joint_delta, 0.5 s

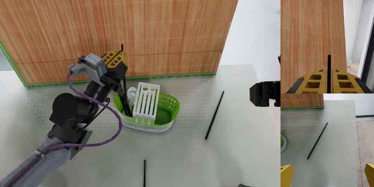R joints -13 77 99 -83 -5 -11, 275 -358 315, 49 -2 -87, -1 -100 1, 93. L joints -34 79 53 45 3 -9, 363 58 403, 76 -56 32, -63 -77 13, 4. Camera 32 22 849, 44 -2 -90, -5 -100 -1

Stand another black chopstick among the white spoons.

L500592370729499499496
